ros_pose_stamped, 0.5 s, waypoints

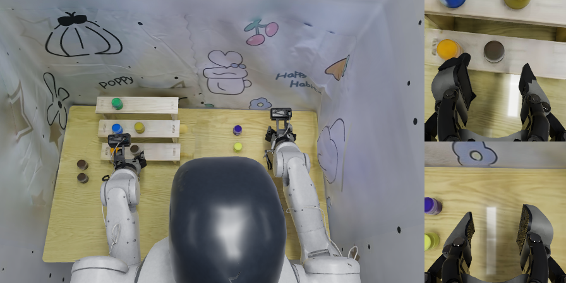R 524 -236 110, 76 -1 -64, 0 -100 1, 55. L 425 278 125, 71 6 -70, 8 -100 0, 55. Camera 28 10 1288, 36 -1 -93, -1 -100 0
right_pose: {position: {x: 0.5237, y: -0.2362, z: 0.1103}, orientation: {x: 0.907, y: 0.000, z: 0.421, w: 0.003}}
right_gripper: {position: 0.0545}
left_pose: {position: {x: 0.4246, y: 0.2782, z: 0.1246}, orientation: {x: -0.922, y: -0.038, z: -0.385, w: 0.014}}
left_gripper: {position: 0.0547}

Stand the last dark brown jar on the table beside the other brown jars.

right_pose: {position: {x: 0.5237, y: -0.2361, z: 0.1102}, orientation: {x: 0.907, y: 0.000, z: 0.421, w: 0.002}}
left_pose: {position: {x: 0.4586, y: 0.2832, z: 0.0809}, orientation: {x: -0.925, y: -0.039, z: -0.379, w: 0.013}}
left_gripper: {position: 0.0499}
